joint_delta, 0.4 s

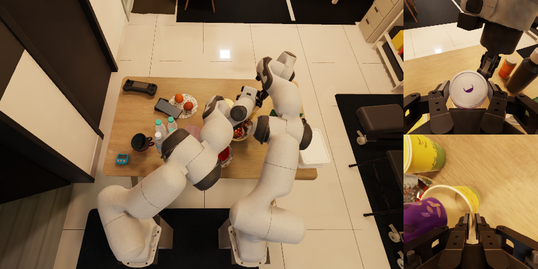R joints -15 65 1 -52 12 97 -103, 697 -370 120, -25 30 -92, 59 -71 -39, 9. L joints -62 51 26 -92 3 189 -79, 648 -302 232, 69 -37 -62, -42 -91 8, 53. Camera -97 -11 1257, 45 -2 -89, 0 -100 2

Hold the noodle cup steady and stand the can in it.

R500500500500500500500501 L502545500534486510494501
